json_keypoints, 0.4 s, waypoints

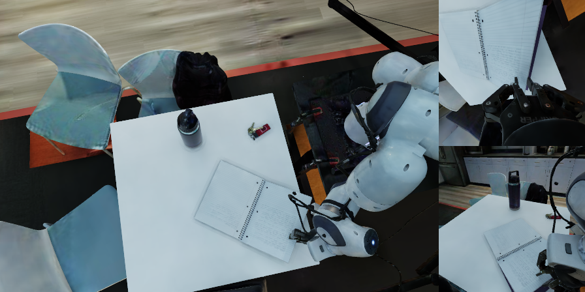R 363 348 83, 37 -10 -92, -76 54 -37, 30. Camera 633 247 1244, -6 -26 -96, -97 23 0
{"arm": {"points": [317.9, 359.7, 193.4, 381.7, 334.7, 91.9, 343.9, 361.4, 73.7]}}

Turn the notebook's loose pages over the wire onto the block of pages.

{"arm": {"points": [330.4, 327.0, 240.6, 404.0, 304.1, 145.4, 367.6, 329.7, 123.9]}}
